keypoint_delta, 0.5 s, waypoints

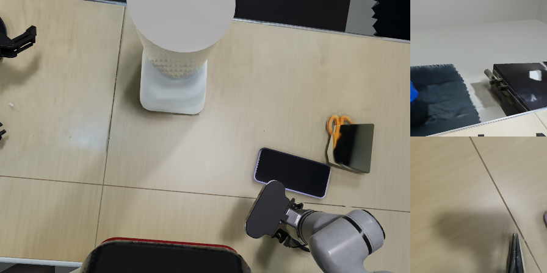R 239 828 -68, 0 100 0, 52 0 85, 26. L -278 693 281, 31 60 74, 93 -4 -36, 66. Camera 848, 10 99 12, 100 -10 0

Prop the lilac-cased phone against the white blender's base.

R500503500493499488507499511
